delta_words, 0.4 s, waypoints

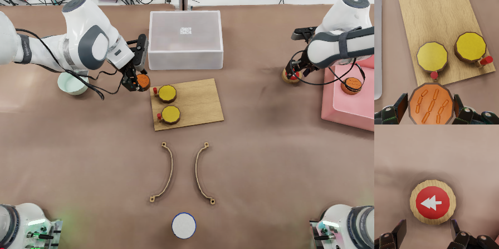R 444 819 543, -4 100 -2, 98 5 20, 65. L -171 761 480, 34 94 -3, -10 0 -99, 66. Camera 867, 0 93 37, 100 0 0

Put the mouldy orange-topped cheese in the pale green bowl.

R right 3 up 1 away 7 tipaway 1 tipright 2 open 1 L left 143 up 19 away 13 cw 2 tipright 1
